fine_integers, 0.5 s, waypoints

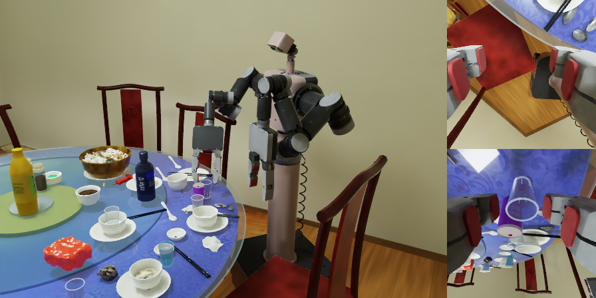R 457 78 77, 21 46 -86, -90 43 1, 72. L 344 424 169, 1 -1 -100, 3 -100 1, 106. Camera 951 1677 850, -32 -88 -34, -94 34 0
45661,7800,7712,-14183,22534,3995,7231,34389,42428,16860,31352,478,197,10600

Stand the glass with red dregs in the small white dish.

45751,8218,7224,-14186,22525,3975,7243,34398,42450,16866,31345,488,195,10600
